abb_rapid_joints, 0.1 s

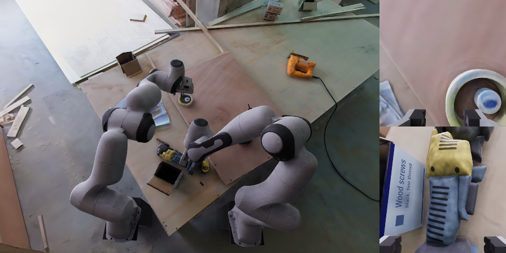R joints -23 30 59 -146 -11 154 21, 290 3 94, -31 23 -92, 87 -32 -37, 76. L joints -17 51 -5 -74 5 126 27, 707 75 121, 2 0 -100, -7 -100 -1, 36. Camera -93 -6 1224, 45 0 -89, 3 -100 2
T_ROB_R: MoveAbsJ [-22.6,30.4,59.4,-145.6,-10.6,154.2,20.7], vmax, fine, tool0;
T_ROB_R: g_MoveTo 76.2;
T_ROB_L: MoveAbsJ [-16.6,51.2,-4.7,-73.8,5.4,126.0,26.6], vmax, fine, tool0;
T_ROB_L: g_MoveTo 35.6;

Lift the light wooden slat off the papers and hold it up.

T_ROB_R: MoveAbsJ [-22.9,29.8,59.4,-147.5,-10.3,157.7,21.8], vmax, fine, tool0;
T_ROB_R: g_MoveTo 77.8;
T_ROB_L: MoveAbsJ [-13.4,42.3,-5.8,-85.6,5.1,127.4,34.4], vmax, fine, tool0;
T_ROB_L: g_MoveTo 35.9;
